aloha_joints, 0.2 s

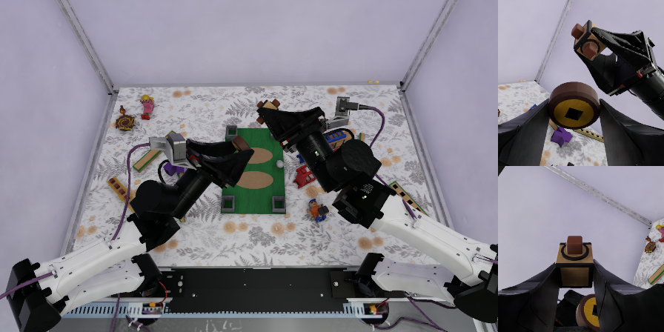R joints 53 60 57 19 20 60, 251 -21 441, 82 51 25, 42 -24 -88, 31. L joints -52 50 36 40 -7 -27, 210 37 382, 64 -64 43, -76 -47 44, 51. Camera -169 11 944, 51 1 -86, 1 -100 -1
[-0.910, 0.880, 0.628, 0.701, -0.114, -0.469, 0.56, 0.918, 1.050, 0.998, 0.329, 0.354, 1.045, 0.34]

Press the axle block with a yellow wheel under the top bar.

[-0.992, 1.037, 0.582, 1.171, -0.230, -0.230, 0.12, 0.929, 1.062, 0.997, 0.317, 0.366, 1.045, 0.00]
